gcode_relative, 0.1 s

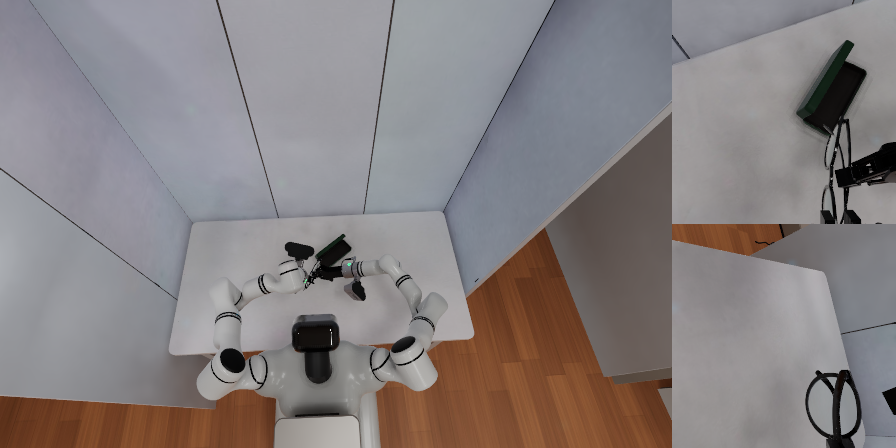R 385 17 153, 14 84 -52, 25 48 84, 4. L 354 52 206, 31 -6 -95, -35 -94 -5, 13. Camera -114 -33 1474, 48 -3 -88, -6 -100 0

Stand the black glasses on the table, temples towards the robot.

T1 G91 G1 X-0.4 Y0.1 Z0.1 A0.0 B0.0 C0.0 S0.0
T2 G91 G1 X1.2 Y-2.7 Z-8.0 A0.5 B0.5 C-0.5 S13.0
